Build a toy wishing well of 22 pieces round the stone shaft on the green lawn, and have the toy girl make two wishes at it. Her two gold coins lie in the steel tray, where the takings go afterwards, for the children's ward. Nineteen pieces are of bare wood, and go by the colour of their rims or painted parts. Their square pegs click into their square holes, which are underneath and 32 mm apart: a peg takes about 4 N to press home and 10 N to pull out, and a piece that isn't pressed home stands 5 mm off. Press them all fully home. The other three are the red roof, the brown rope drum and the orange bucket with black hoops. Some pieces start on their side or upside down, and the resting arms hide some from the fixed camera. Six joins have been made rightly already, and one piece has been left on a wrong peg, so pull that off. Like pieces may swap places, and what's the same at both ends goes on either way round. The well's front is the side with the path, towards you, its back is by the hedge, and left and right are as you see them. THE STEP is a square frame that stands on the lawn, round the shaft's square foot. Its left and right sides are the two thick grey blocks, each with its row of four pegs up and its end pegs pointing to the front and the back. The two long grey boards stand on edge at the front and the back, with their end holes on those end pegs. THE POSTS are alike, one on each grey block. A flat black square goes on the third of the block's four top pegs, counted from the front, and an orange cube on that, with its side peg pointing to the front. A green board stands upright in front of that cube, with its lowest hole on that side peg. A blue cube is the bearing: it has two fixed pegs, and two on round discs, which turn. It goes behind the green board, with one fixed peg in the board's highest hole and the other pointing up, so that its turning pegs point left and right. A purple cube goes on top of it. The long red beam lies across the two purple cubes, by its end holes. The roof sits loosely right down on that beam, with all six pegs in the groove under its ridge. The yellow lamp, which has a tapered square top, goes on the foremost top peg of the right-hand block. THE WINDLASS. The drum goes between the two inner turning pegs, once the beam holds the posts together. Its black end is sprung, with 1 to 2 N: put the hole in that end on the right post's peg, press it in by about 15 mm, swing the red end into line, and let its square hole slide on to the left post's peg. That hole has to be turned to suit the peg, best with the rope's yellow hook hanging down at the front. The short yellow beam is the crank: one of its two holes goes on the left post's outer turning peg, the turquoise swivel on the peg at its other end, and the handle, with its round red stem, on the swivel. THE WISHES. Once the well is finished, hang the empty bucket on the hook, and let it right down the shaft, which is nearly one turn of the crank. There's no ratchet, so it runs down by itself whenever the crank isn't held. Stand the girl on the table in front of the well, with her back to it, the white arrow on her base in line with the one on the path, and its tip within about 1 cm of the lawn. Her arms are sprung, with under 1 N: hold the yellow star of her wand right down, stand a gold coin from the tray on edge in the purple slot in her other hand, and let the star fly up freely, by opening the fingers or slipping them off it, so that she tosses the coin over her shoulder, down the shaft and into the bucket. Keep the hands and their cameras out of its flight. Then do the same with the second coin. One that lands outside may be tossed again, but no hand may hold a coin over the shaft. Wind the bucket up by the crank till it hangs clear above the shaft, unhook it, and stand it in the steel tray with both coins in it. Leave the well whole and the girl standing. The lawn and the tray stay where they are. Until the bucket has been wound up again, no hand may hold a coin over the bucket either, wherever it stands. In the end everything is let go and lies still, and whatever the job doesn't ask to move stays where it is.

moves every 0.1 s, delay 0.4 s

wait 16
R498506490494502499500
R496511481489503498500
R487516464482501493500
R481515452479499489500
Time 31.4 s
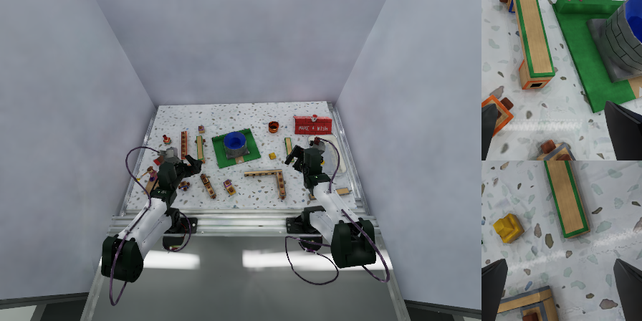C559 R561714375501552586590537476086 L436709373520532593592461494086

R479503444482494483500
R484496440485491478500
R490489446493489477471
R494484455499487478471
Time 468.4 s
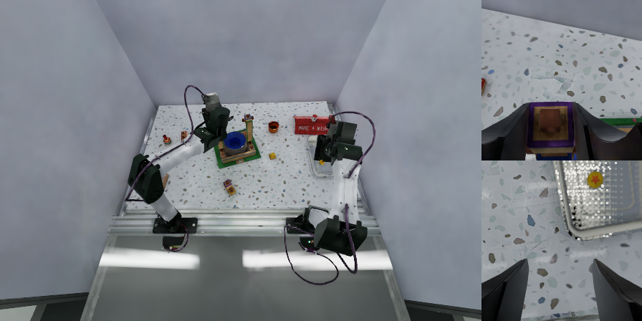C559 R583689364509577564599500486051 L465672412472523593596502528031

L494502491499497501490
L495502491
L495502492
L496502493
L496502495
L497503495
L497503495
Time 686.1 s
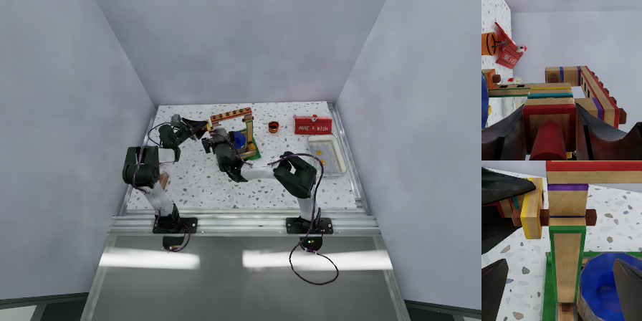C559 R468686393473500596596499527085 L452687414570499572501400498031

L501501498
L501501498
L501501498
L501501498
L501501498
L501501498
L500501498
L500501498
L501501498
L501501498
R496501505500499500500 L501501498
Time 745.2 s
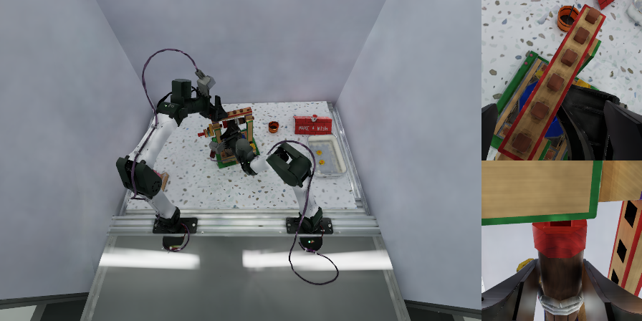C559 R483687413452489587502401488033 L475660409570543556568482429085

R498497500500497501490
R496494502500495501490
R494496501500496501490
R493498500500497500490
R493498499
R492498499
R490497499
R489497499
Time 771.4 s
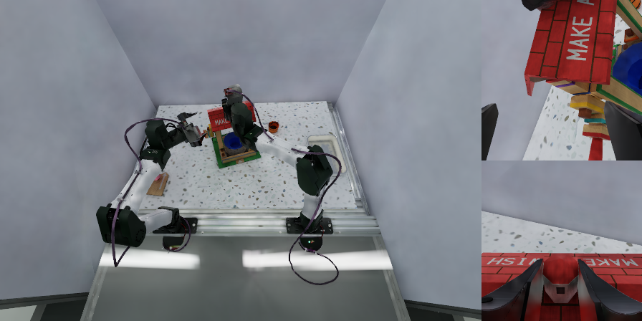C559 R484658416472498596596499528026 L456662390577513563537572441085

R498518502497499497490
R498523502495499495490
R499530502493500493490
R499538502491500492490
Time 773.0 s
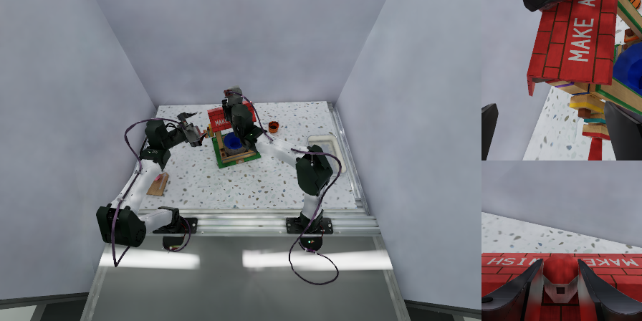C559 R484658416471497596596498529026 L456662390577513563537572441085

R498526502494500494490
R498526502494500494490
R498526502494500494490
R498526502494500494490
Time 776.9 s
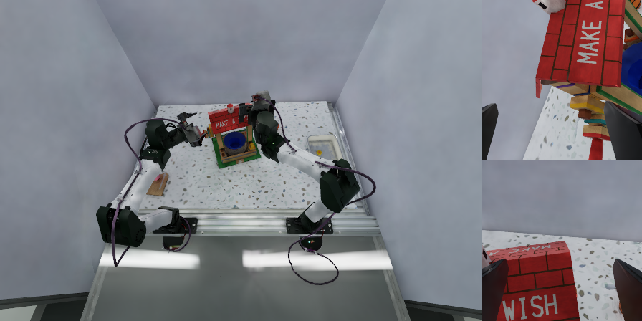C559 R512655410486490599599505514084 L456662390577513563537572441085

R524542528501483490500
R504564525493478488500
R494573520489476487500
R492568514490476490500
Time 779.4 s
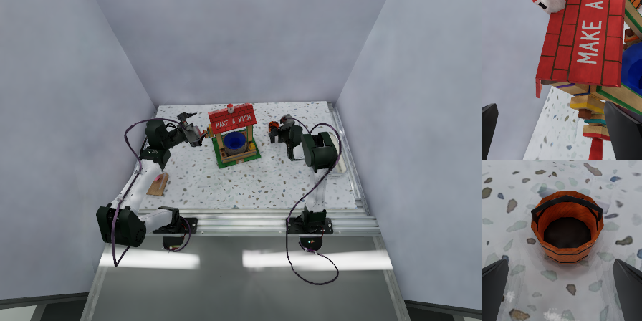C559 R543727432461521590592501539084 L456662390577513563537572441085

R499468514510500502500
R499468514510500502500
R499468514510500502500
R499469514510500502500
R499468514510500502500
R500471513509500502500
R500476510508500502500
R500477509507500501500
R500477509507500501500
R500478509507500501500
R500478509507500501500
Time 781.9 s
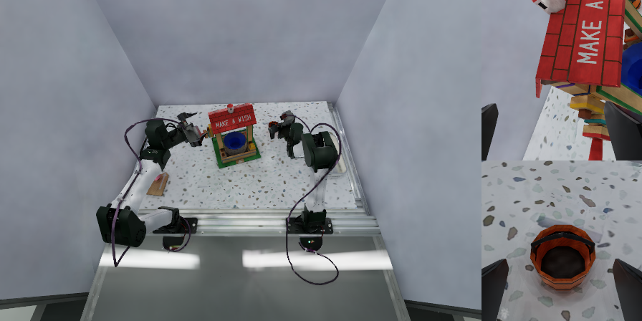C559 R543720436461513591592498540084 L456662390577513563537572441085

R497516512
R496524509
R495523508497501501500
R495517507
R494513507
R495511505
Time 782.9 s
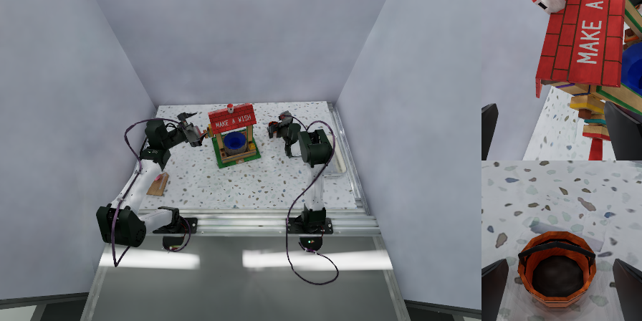C559 R541726442460510591592498540084 L456662390577513563537572441085

R498505501
R499506500
R499507499
R499507499
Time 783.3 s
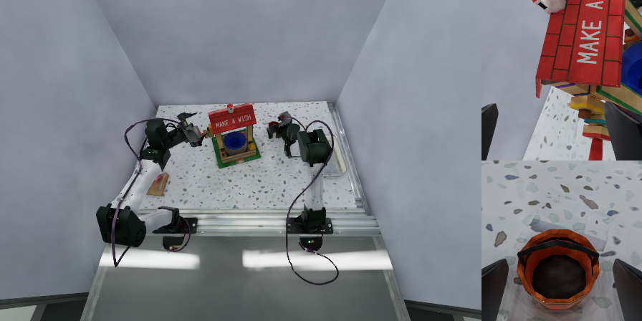C559 R541727442460511591591498540084 L456662390577513563537572441085

R499507499
R499507499
R499507499
R499507499
R499507499
R499505500
R500503500
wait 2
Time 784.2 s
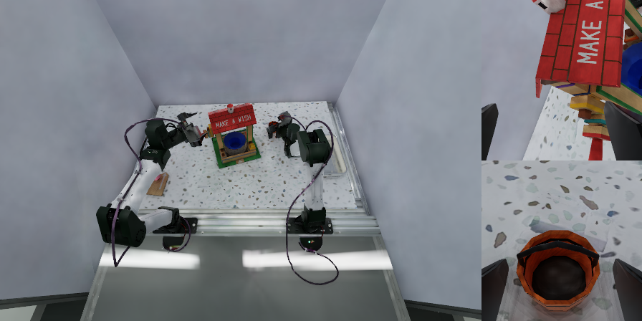C559 R541728442460511591591498540084 L456662390577513563537572441085

hold
R501506498499501499500
R501511496498502499500
R501511496
R500509496
R501503498
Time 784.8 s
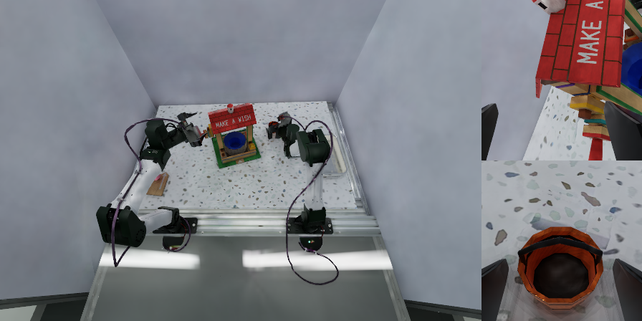C559 R541728442460511591592499540084 L456662390577513563537572441085

R501499500500499500500
hold
hold
hold
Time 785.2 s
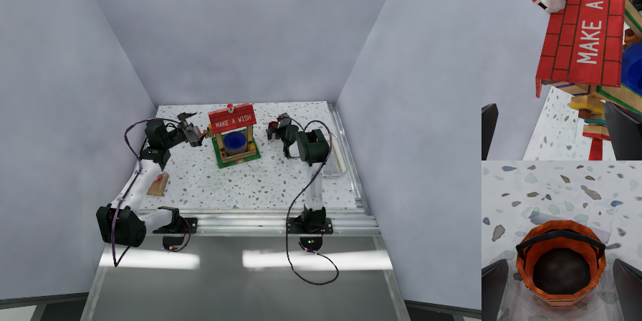C559 R541730442462513591592499539084 L456662390577513563537572441085

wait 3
R501496497501499499500
R500493495
R500493495
R501494495
R500495497
R500497499
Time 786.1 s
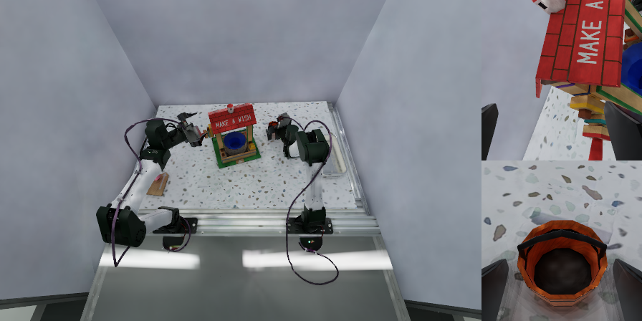C559 R540730442461513591592499539084 L456662390577513563537572441085

R500496499
R501496499
R500496499
R500496499
R500496499
R501496499
R502496499
R501496499
R501496499
R500496499
R501496499
R500496499
R500496499
R500497499
R501497499
R501496499
R501496499
R500496499
R500496499
R500496499
R500496499
R500496499
R500497499
R501497499
R501497499
R500497499500501500460
R500497499500500500460
R500497499500500501460
R501497499500500501460
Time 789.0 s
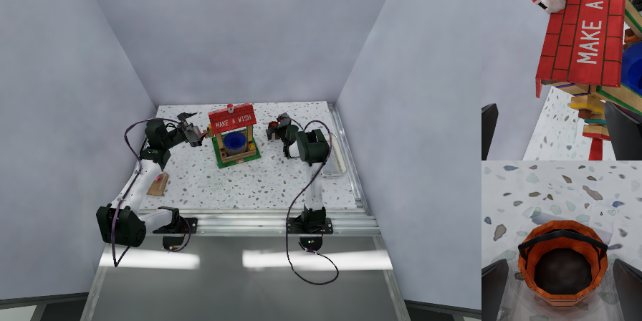C559 R540730442461513591592498540084 L456662390577512563537572441085

R500497499500500501460
R500497499500500501460
R500497499
R500497499
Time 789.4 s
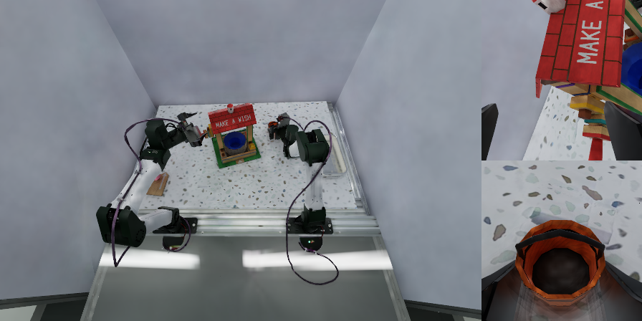C559 R540730442461513591592498540061 L456662390577512563537572441085

R499497499
R499497499
R500497499
R500497500
R500497500
R499497500
R500497501
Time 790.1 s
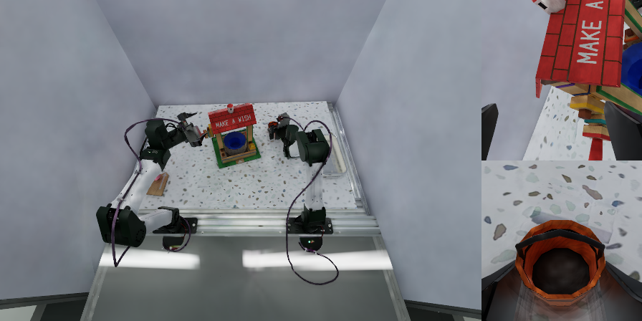C559 R540730442461513591592498540061 L456662390577512563537572441085

R500497501
R500497501
R500497501
R500497501
R500497501
R500497501
R500497501
R500497501
R499497501
R499498501
R500497501
R501497501
R500498501
R500498501
R500497501
R501497501
R501489502500501500490 L497509500504502505500
R501480502498501500490 L494518500507505510500
R500464491499502499490 L481535499512507516500
R499452481501503499490 L470548498515507521500
R496449458504504499490 L460555497516505521500
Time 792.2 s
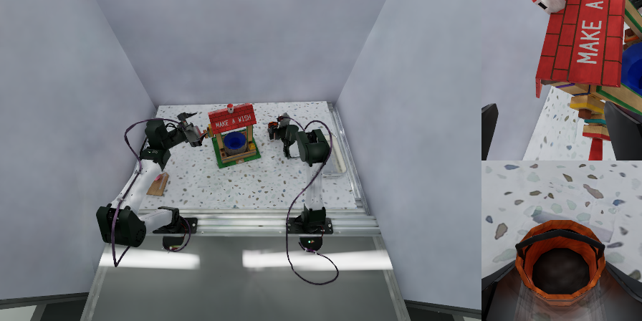C559 R540730441461513591592499540061 L455662390577513563536572441085

R491453441506505499490 L457553496517503521500
R492469427506507499490 L469545500514502515462
R496477424507508499490 L481540506510500511462
R501481428510513500490 L502529509504503505474
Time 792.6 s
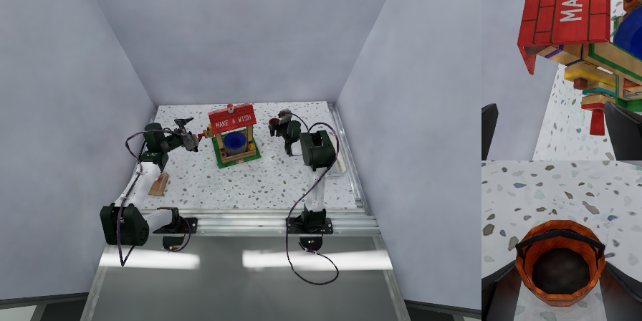C559 R541718438461512591592499539061 L447673390575518563525581447085

R504483432512517501490 L514523508499504501500
R483481449514518503490 L514511506499503500500
R466479464514518505490 L511506503
R444482482511516506490 L504505501
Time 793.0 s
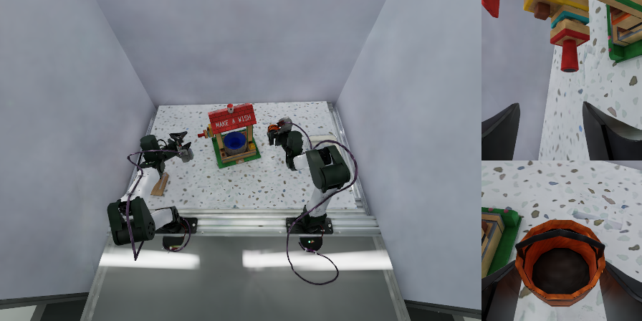C559 R536707413463509592593496538061 L435689391570523567515588455048

R434490489508514506490 L502507501
R430500497504511505490 L503508500
R428502498504508504490 L503508500
R443504508503505503490 L503508500497500499500
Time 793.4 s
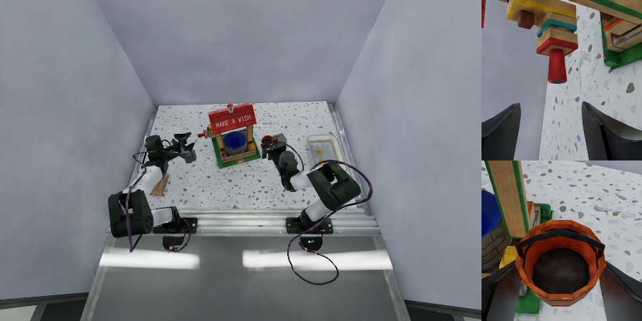C559 R524702393468498595595495532061 L438691392573523565512589456048

R455507518502503501490 L503509499497500499500
R477506527501504500490 L503509499497500499500
R490504530501505499490 L503509499496500499500
R498507522500505498490 L503509499496500499500
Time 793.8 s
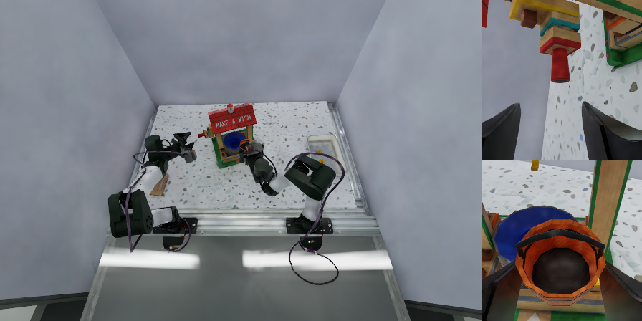C559 R498702389468493595595499532061 L438691393572522565512589456048

R498511514499503497490 L503509499496500499500
R496516507498502495490 L503509499496500499500
R495517505498501495490 L503509499496500499500
R495517505498501495490 L503509499496500499500
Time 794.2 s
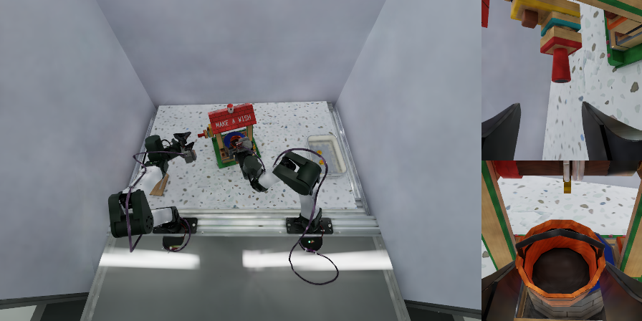C559 R490699394470489595595502530061 L438691393572522566512589457048

R495516505498501495490 L503509499496500499500
R495516505498501496490 L502508499497500499500
R495516505498501496490 L501506499
R495515505498501496490 L500503500
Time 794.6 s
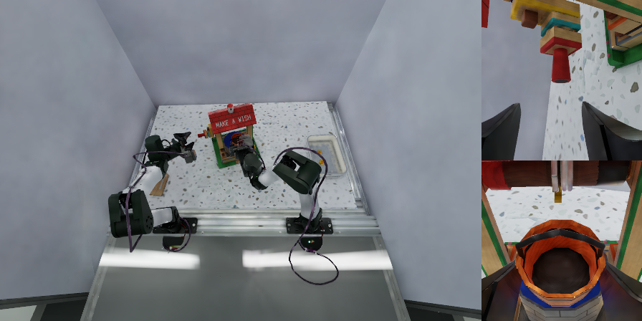C559 R490699396472488595596502529061 L438691393572522565512589457048

R496515505498501496490
R496515505498501496490
R496515505498501496490
R496515505498502496490
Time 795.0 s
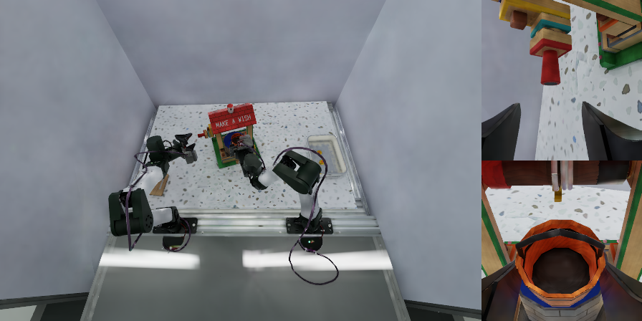C559 R490699396472488595596502529061 L439693392573524565512588454048

R496515505498502496490
R496514504498501496490
R497510503499501497490
R497508503499501497490
R497508503
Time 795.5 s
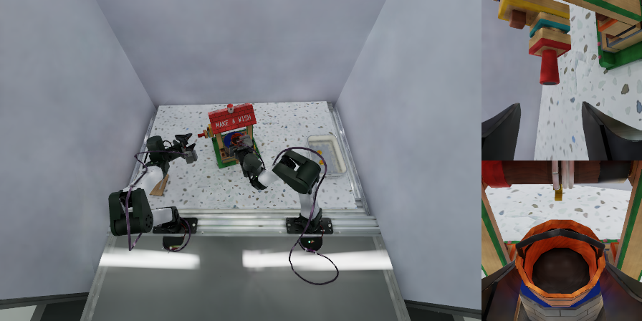C559 R490700396472489595596502529061 L439693392573524565513588454048

R497508503
R497508503
R497508503
R498507502
R500506501
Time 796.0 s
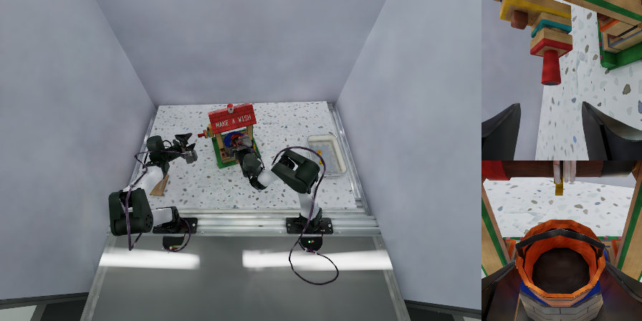C559 R490701397472490595596501529061 L439693393573523565513588454048

R500503501
R500503501
R500503501
R500503501 L502495508501498500500
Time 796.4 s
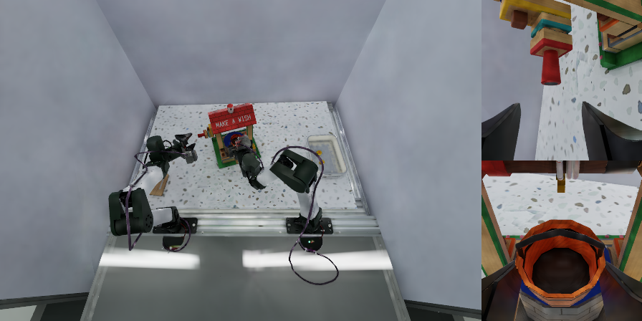C559 R489702397472491595596500529061 L439693392573523565513588454048

R500503501 L503489517503496501500
R500503501 L508490521504497500500
R501502500 L511488524505497500500
L512485524506498500500
L512482523506498500500
L510480520507499500500
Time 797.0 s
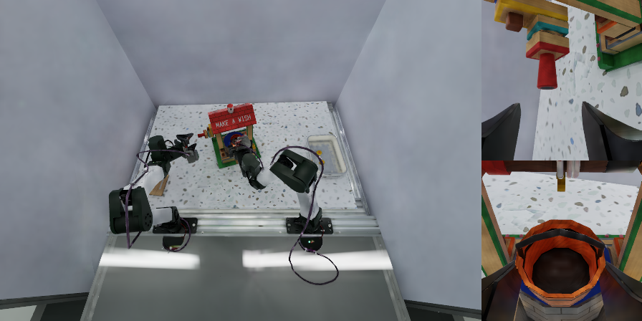C559 R489702397472491595596499529061 L441695394572525565513587453048

L508481518506499500500
L506481515506500500500
L505482513505500500500
L502485510505500500500
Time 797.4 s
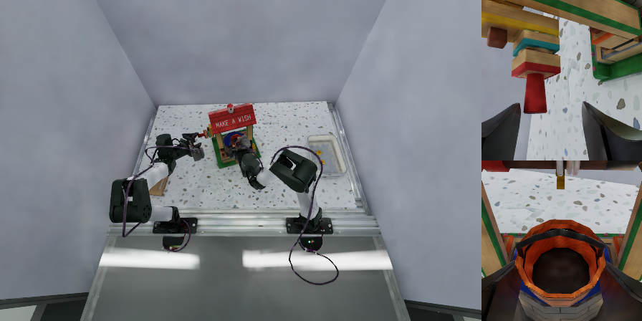C559 R489703397472491596596499528061 L446698397572526564512586451048

L501488506504500500500
L500488506504500500494
L500488506504500500494
L500488506504500500488
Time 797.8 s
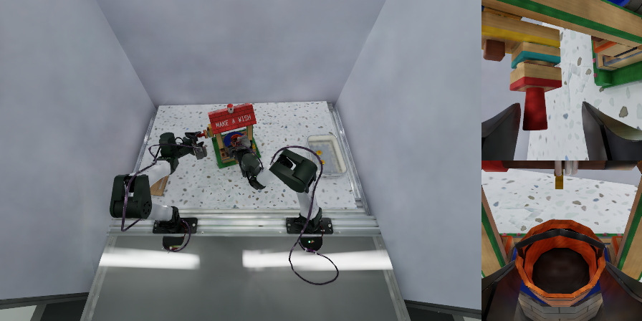C559 R489703397472491596596499528061 L448699399572526564512586451048

L500488505503500500488
L500489505503500500488
L500491504502500500488
L500491504502500500488
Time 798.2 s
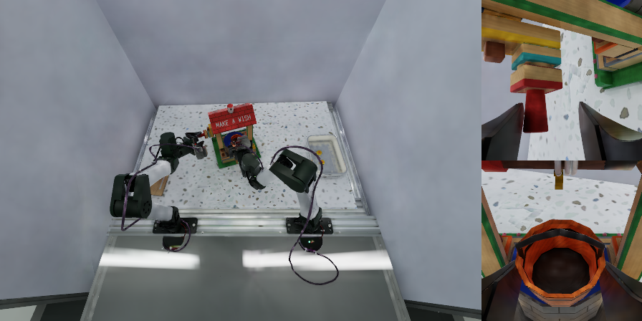C559 R490703397472491596596499528061 L448698399572526564512587451041

L500493504501500500488
L500494503500500500488
L500496502499500500490
L500496502499500500490
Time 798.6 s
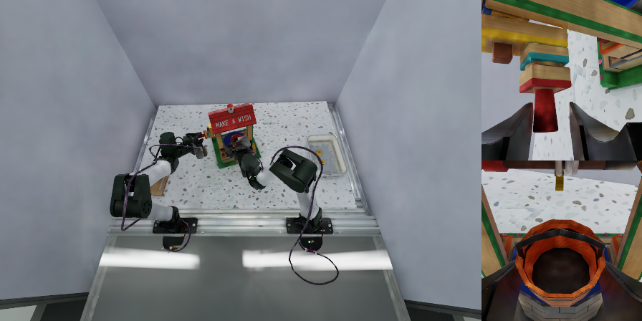C559 R489703397472491596596499528061 L448697400572524565512588453025

L500496502499500500494
L500496502499500500494
L500496502499500500494
L500496502499500500504
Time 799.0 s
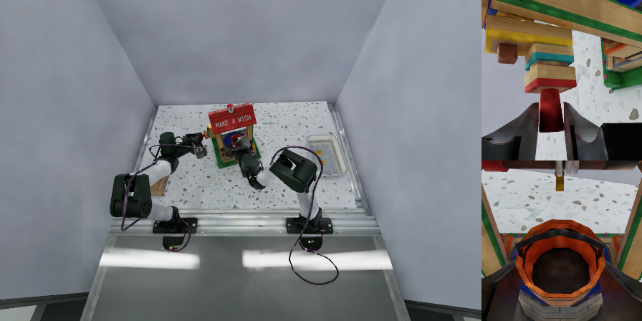C559 R489703397472491596596499528061 L448697400572524565512588454018

L500496502
L500496502
L500496501
L500496501
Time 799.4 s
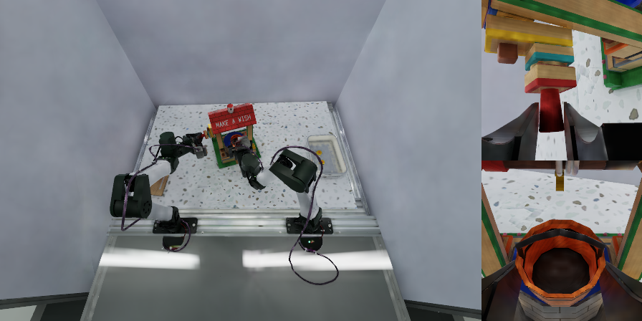C559 R489703397472491596596499528061 L448697400572524565512588454018

L500496501
L500496501
L500496501
L500496501
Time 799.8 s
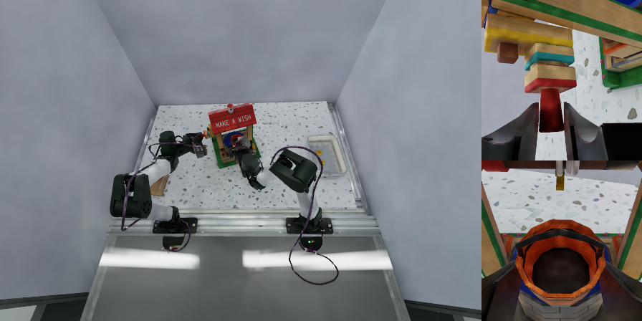C559 R489703397472491596596499528061 L448697401572525565512587453018

L500496501
L500496501
L500497501
L500496501
L500497501
L500497501
L500497501
L500497501
L500497501
L500497501
L500497501
L500497501
L500497501
L500497501
L500497501
L500495498
L500494496
L501494493
L502494490
L503494487
L503493485501500500500
L503492484
L503491484
L502485488504500500500
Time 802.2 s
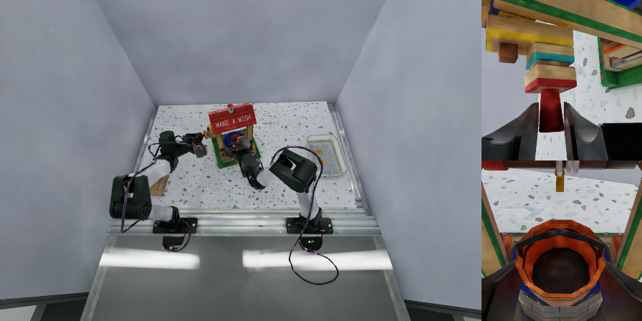C559 R489703397472491596596499528061 L448696400572526564512587451018

L502480491505499500500
L501481493505499500500
L500482495505499500500
L500485497504500500500
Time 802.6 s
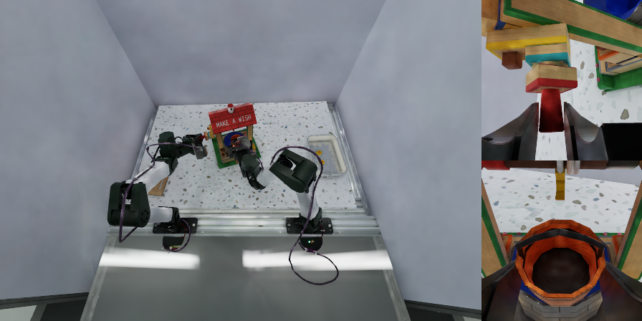C559 R489703397472491596596499528061 L449694396572526564512586451018

L500487499504500500500
L500497499501500501500
L499506498499500501500
L499506498
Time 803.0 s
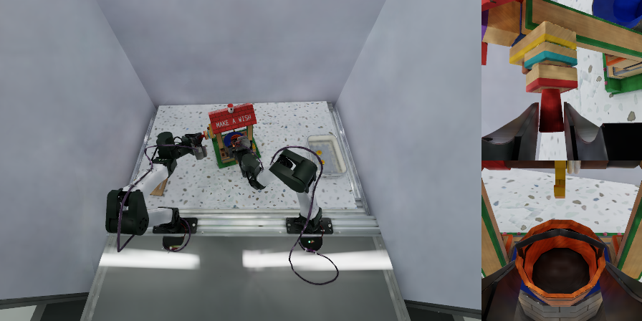C559 R489703397472491596596499528061 L450689394572524565513588454018

L499506498
L499506498
L499506498
L499505498
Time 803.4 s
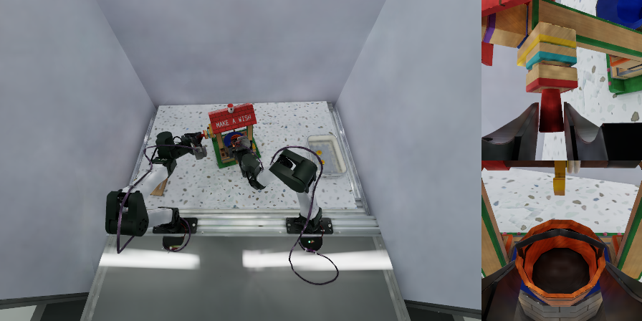C559 R489703397472491596596499528061 L450688394572523565513588455018

L499506498
L499506498
L500505498
L500506498
L499506498
L499506498
L499505498
L500506498
L500506498
L499506498
L499505498
L499505498
L499506498
L499505498
L499506498
L499506498
L499506498
L499505498
L499505498
L499506498
L500505498
L500505498
L499505498
L499506498
L499505498
L500504497500500501500
L500502495501500501500
L500507497
L500512498499500501500
L499515498
L499517498
L499518498
L499519498
L499514499
L500508499499500500500
L500507499
L500507499
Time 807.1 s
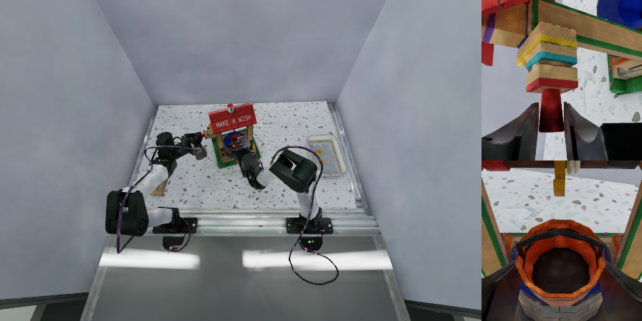C559 R489703397472491596596499528061 L450688394572522565513589456018

L500507499
L500507499
L500507499
L500507499
L500506499
L500505499
L500504499
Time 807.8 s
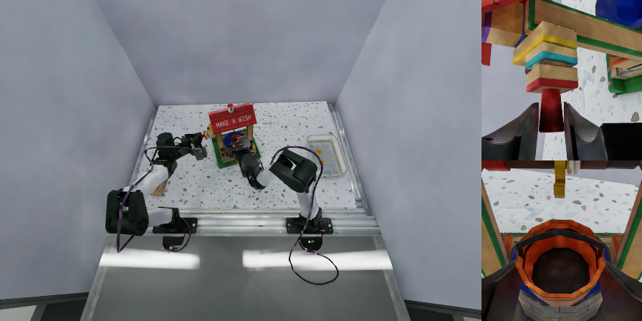C559 R489703397472491596596499528061 L450689394572522565513589456018

L500504499
L500504499
L500504499
L500504499
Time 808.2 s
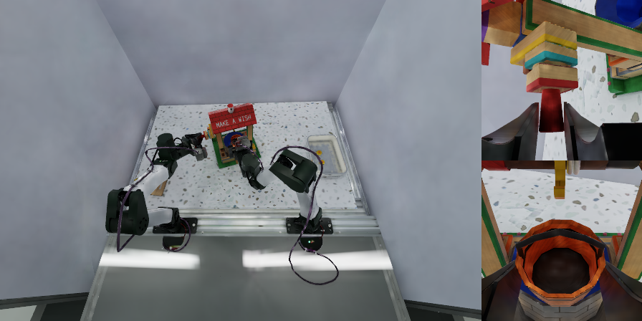C559 R489703397472491596596499528061 L450690394572522565513589456018

L500504499
L500504499
L500503499
L500503499
L500503499
L500503499
L500503499
L500503499
L500503499
L500502499
L500503499
L500503499
R498500503501500500490 L500502499
R497500504502500500490 L500502499
R495502510 L500502499
R493504515500500499490 L500503499
R492506520 L500502499
R490508523 L500503499
R491512523498500497490 L500503499
R492516521497500497490 L500502499
R493510518498500497490 L500502499
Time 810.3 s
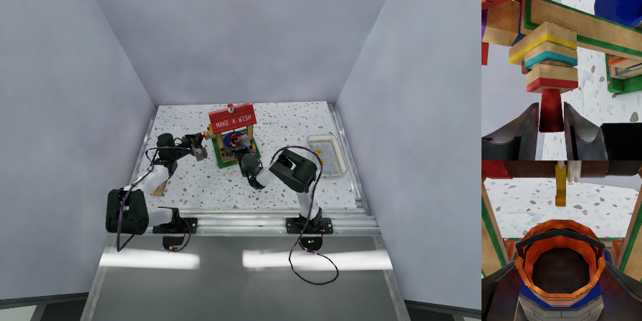C559 R489701398472489595596500528061 L450690394572522565513589456018

R494505515 L500502499
R495499511499500499490 L500503499
R496497509 L500502499
R497496507499499499490 L500502499
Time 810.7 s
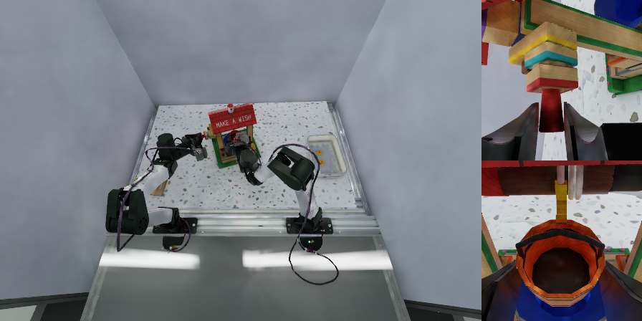C559 R487701403473489596596500527061 L450690394572522565513589456018

R497493507 L500502499
R497491506 L500502499
R497489506501500502490 L500502499
R497493507 L500502499
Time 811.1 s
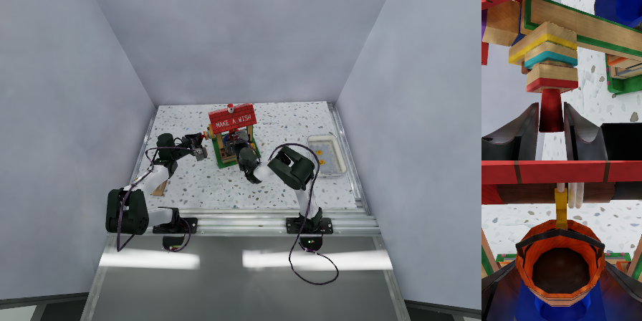C559 R487700404473489596596500527061 L450690394572522565513589456018

R497497507500500501490 L500502499
R498497507 L500502499
R497497507 L500502499
R497497507 L500502499
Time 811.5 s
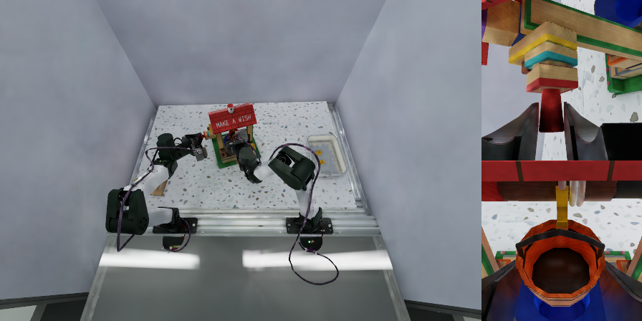C559 R487700404473490596596499527061 L450690394572522565513589456018

R497497507 L500502499
R497497507
R497497507
R498499506
R499503503
R499506501
R499506501
R499506501
